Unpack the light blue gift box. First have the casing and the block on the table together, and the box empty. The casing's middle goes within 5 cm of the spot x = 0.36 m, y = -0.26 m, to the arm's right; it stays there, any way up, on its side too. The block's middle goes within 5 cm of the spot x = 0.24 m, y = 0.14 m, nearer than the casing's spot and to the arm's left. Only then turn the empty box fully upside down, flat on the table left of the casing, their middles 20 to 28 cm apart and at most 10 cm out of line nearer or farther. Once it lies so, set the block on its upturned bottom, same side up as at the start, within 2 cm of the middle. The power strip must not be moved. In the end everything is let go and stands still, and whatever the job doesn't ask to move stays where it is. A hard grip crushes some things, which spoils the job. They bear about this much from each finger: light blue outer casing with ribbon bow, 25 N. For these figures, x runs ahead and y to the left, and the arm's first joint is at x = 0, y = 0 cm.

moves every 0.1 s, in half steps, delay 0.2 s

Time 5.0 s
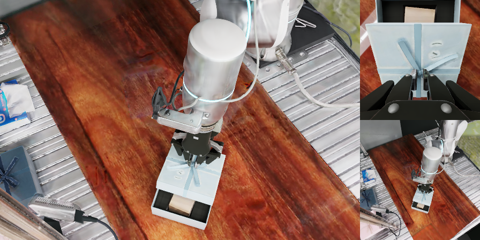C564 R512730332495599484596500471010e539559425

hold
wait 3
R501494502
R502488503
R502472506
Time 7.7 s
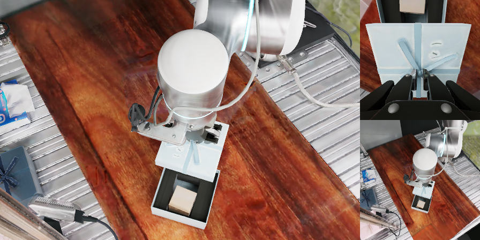C564 R511711343506598516595499470010e539558431

R362550658503546498500e484502527
R358560725505558497500e483504535
R348570801502574499500e480504554
R384554760506562498500e483504543
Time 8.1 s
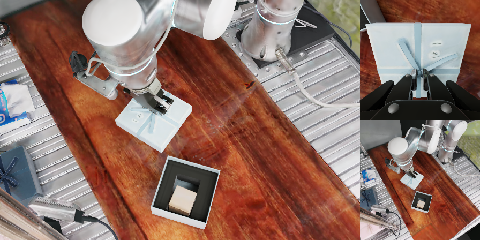C564 R482721370512599512582497442010e536559436

R438552787505564497500e487504547
R469548798499568503500e493502555
R483534751506558501500e494502542
R522528698506544498500e498502533
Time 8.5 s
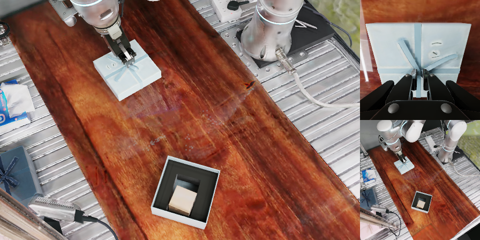C564 R460732430515599505544498410010e533559444

R519516624501528502500e500500526
R518510596502522499500e500500519
R508504526
R499500496
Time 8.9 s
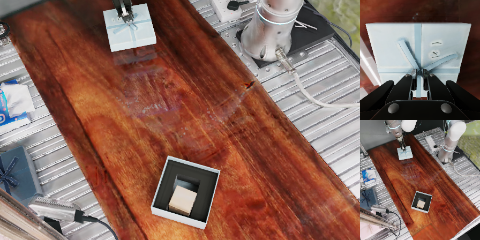C564 R464736460517598504522500402010e533560451

R499500496
R499498496
R499498496
hold
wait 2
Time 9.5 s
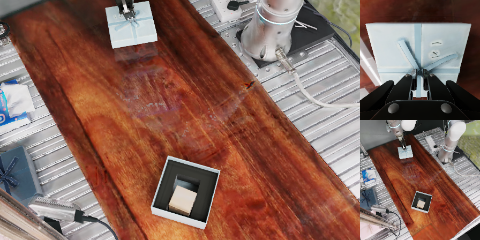C564 R464736459517598504523500403010e532560451

R499510498
R497522499
R501524502
R505518504
R503512505
R503510505
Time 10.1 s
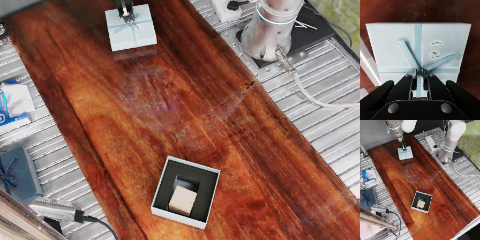C564 R463739458517598504523500403010e530561451

R503508505500500500540
R503506505500500500540
R503504505500500500540
R501504504500500500540
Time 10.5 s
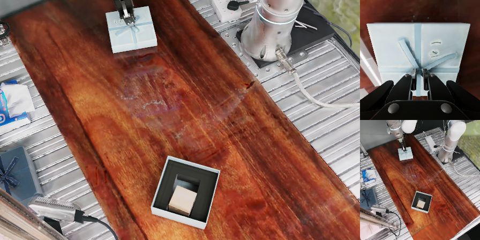C564 R464740458517599504523500403025e529561451

R501498504502502499536
R501492504502502499523
R498478504500500500510
R495466503
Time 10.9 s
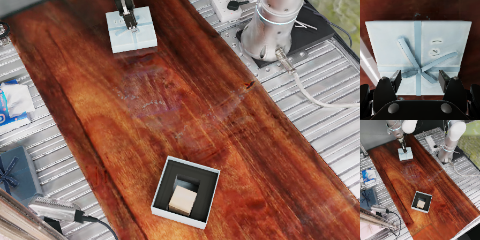C564 R464740458518598504523500403074e530561451

R496454491
R500446478
R502440463
R504438455
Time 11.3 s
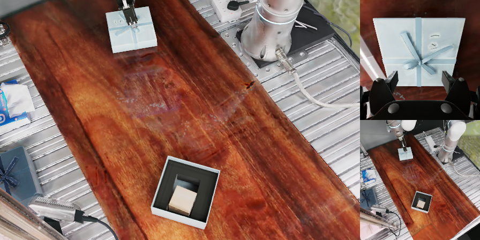C564 R466732457518598504523500403074e536558451

R499462469
R495484489
hold
hold
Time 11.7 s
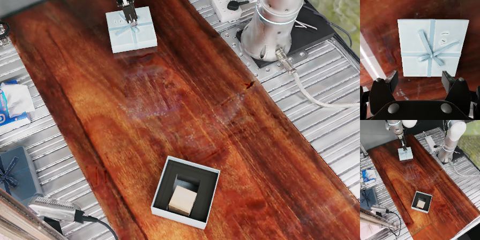C564 R466725451517598504524500403074e544556450

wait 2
R491504475501494502500e492502496
R469510401504476502500e470510479
R452518288506450506500e443520454
R461524171503428508500e426530427
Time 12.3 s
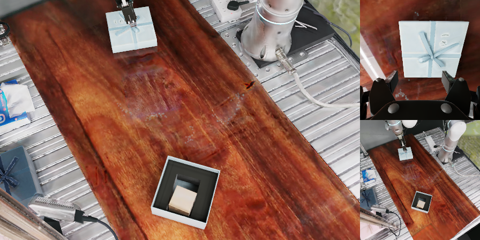C564 R464725446516598507528502404074e541557448

R490516263498450504500e452522448
R535518221493446504500e453528435
R585520145492436510500e445540405
R590512204489446505500e462530424
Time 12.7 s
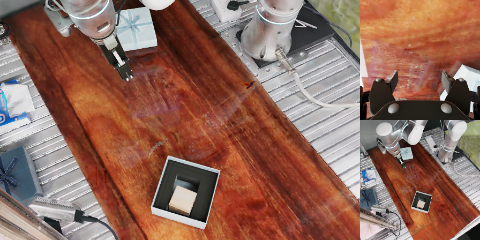C564 R459729397507599514560507420074e531561436

R647504217486448500500e474532421
R673504221485452503500e475540407
R657500280487458499500e484530429
R648492338488468496500e495522446
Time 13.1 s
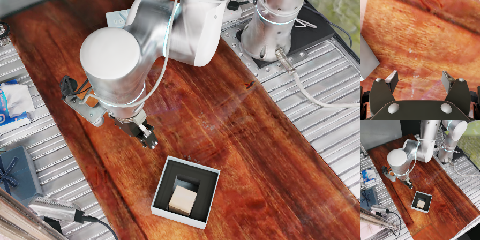C564 R484731334499600507586505448074e524567422

R589498396492482498500e494520458
R572496427493486497500e497512473
R522496476
R494500499
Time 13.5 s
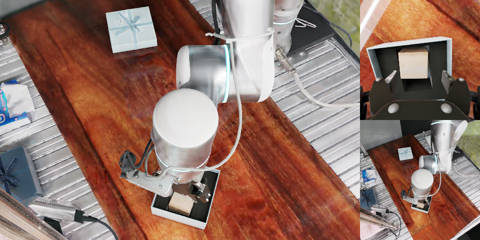C564 R507730310500600500593500463074e523571412

R496500501
R496500501
R496502501
hold
hold
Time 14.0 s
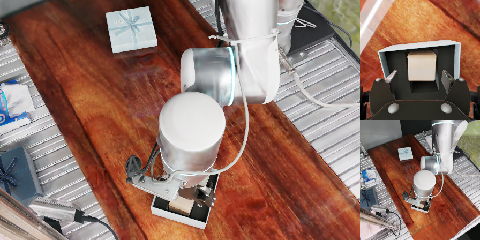C564 R507730310500600500593500463074e523572411

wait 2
R500508500
R500518500
R502528503
R505530504
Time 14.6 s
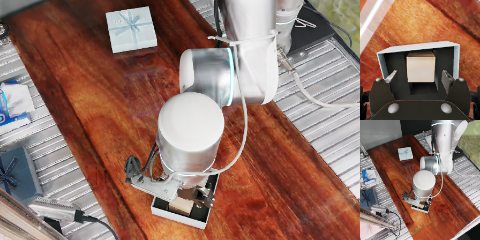C564 R506731309500600499593500463074e522572410

R505526504
R505520504
R503514505
R504512502
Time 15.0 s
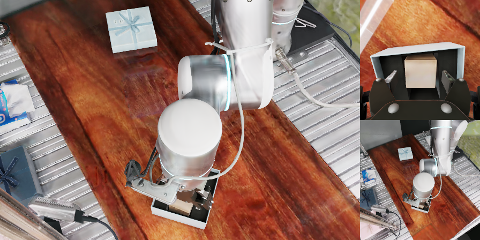C564 R506736310500600500593500463074e521574408

R504508502500500500466
R504508502500498500466
R504504502500498500468
R504504502502500499484
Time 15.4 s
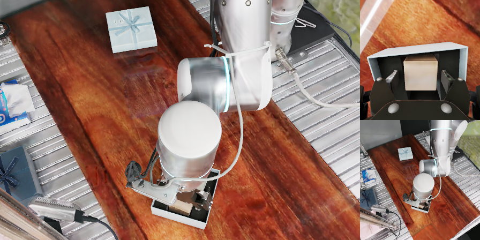C564 R506737310500600499593500463056e520575408

R504504502502500499484
R504504502500500500484
R505498504
R503492505
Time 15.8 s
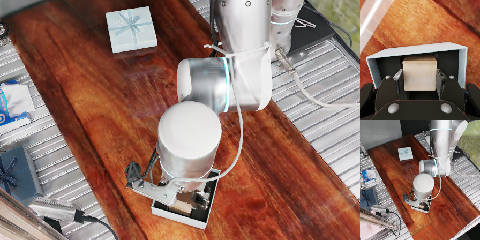C564 R506737309500600499593500463056e520575408

R503476505
R504460499
R504438492
R505424489
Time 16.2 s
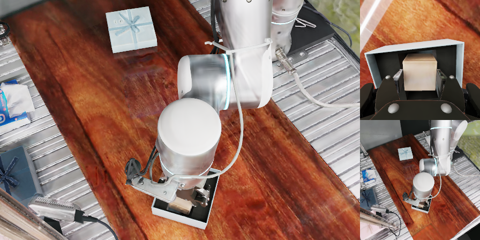C564 R506734311500600501593500462056e522573410

R503410486
R503404486
R502436484
R502470484
